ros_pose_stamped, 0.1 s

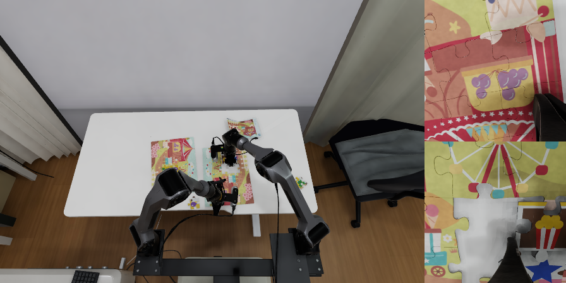R 400 -30 18, 1 0 -100, 100 6 1, 52. L 179 18 15, 10 -17 -98, -98 13 -13, 0. Camera -142 33 1144, 50 2 -87, -1 -100 -2
right_pose: {position: {x: 0.4002, y: -0.0298, z: 0.0180}, orientation: {x: 0.686, y: 0.727, z: 0.004, w: 0.002}}
right_gripper: {position: 0.0515}
left_pose: {position: {x: 0.1790, y: 0.0177, z: 0.0154}, orientation: {x: 0.654, y: -0.750, z: 0.098, w: 0.016}}
left_gripper: {position: 0.0000}

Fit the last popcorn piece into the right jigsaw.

right_pose: {position: {x: 0.3991, y: -0.0292, z: 0.0167}, orientation: {x: 0.686, y: 0.727, z: 0.002, w: -0.001}}
right_gripper: {position: 0.0490}
left_pose: {position: {x: 0.1743, y: 0.0240, z: 0.0024}, orientation: {x: 0.654, y: -0.752, z: 0.082, w: 0.014}}
